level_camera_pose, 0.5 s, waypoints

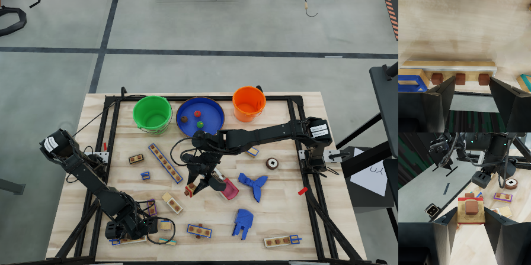R -36 827 176, -53 47 -71, -65 31 69, 31. L -255 988 25, 5 90 -42, 99 0 12, 45. Camera 1021, -1 90 43, 100 2 0
R491707294447547429435531569031 L436747256505590458599500512045

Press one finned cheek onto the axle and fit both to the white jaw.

R491707294447547429435531569015 L436739256505590457599500512029
